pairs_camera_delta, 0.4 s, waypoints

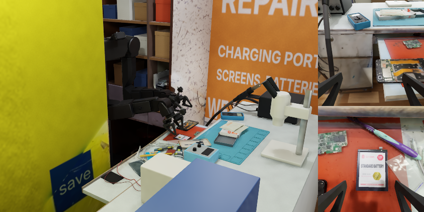R 109 140 1814, 46 89 2, -54 30 -79, 79. L 176 14 2050, 77 51 -38, -58 29 -76, 99. Camera 789, 0 -94 -34

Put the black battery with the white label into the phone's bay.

R: position x=+2 y=+22 z=+6 rotation rx=-0.3 ry=+0.4 rz=+1.4 grip=+1
